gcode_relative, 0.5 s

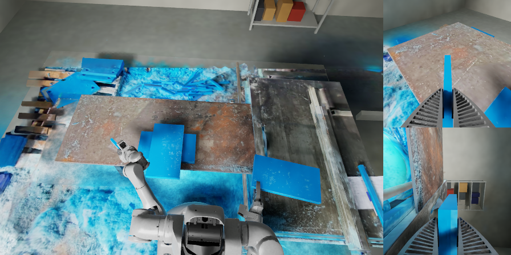R 331 -344 109, 98 -19 -10, 10 -2 99, 36. L 492 510 163, 49 56 -67, 76 -65 0, 16. Camera -118 47 1459, 53 2 -85, 6 -100 1

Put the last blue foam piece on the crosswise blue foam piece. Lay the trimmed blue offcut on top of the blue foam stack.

T1 G91 G1 X1.0 Y65.8 Z0.8 A0.1 B0.2 C9.8 S25.2
T2 G91 G1 X0.0 Y0.0 Z0.0 A0.0 B0.0 C0.0 S2.1
